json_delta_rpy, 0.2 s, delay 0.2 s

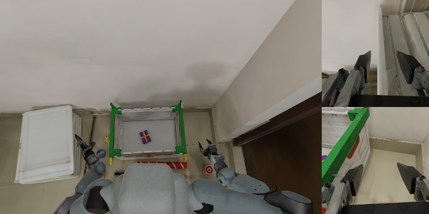R 310 -333 331, 78 26 -57, 31 -95 0, 60. L 362 578 229, 77 64 2, -1 4 -100, 42. Camera 65 -25 1568, 37 -1 -93, 0 -100 2

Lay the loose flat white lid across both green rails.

{"right": {"grip": 0.60}, "left": {"position": {"x": 0.0, "y": 6.3, "z": 1.3}, "rotation": {"roll": -0.1, "pitch": 0.0, "yaw": 1.9}, "grip": 0.41}}
